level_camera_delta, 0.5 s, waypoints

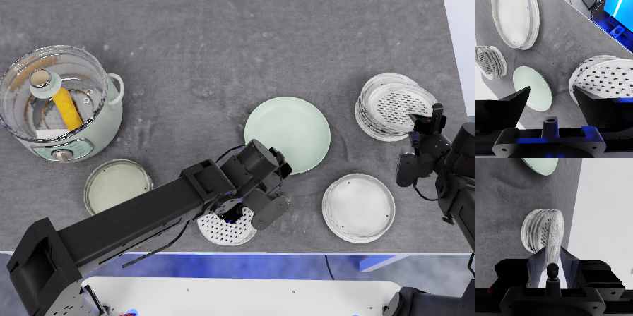R 358 780 392, -14 52 84, -8 -86 51, 27. L 36 795 259, 37 88 29, -71 48 -52, 87. Camera 884, -2 93 37, 100 2 0

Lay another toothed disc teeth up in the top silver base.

R499448499500499500473 L479490484500500499501
